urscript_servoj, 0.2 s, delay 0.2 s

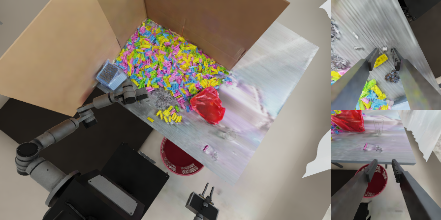R joints 65 -69 -68 -139 28 65 2, 317 -407 116, 79 -1 -61, 1 -100 3, 31. L joints -132 -90 130 -74 -32 106 86, 483 240 31, -6 -7 -100, -80 61 0, 27. Camera 391 -46 1232, 13 9 -99, 57 -82 0
servoj([1.1326, -1.1958, -1.1901, -2.4260, 0.4877, 1.1312, 0.0348]) # right
rq_move(170) # right
servoj([-2.2971, -1.5719, 2.2686, -1.2852, -0.5519, 1.8519, 1.4956]) # left
rq_move(180) # left

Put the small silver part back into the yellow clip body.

rq_move(172) # right
servoj([-2.2925, -1.5721, 2.2733, -1.2766, -0.5484, 1.8404, 1.5041]) # left
rq_move(184) # left
